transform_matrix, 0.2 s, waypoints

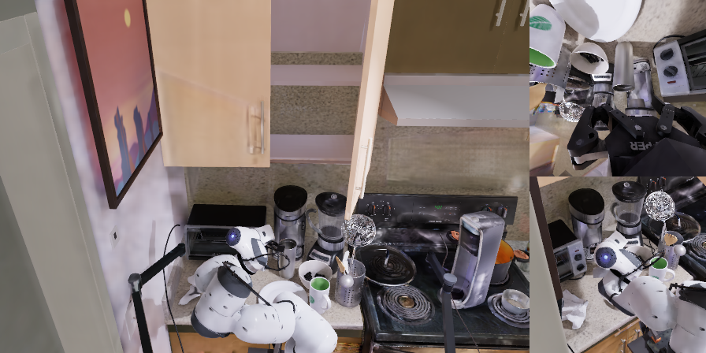R 492 121 244, 67 -42 -62, 52 85 -2, 82. Camera -934 46 1397, 87 7 -49, 8 -100 0
matrix: -0.532 0.523 0.666 0.492 0.310 0.852 -0.422 0.121 -0.788 -0.019 -0.615 0.244; gripper: 0.082

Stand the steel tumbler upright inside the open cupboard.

matrix: -0.510 0.531 0.676 0.497 0.317 0.847 -0.426 0.110 -0.800 -0.003 -0.600 0.247
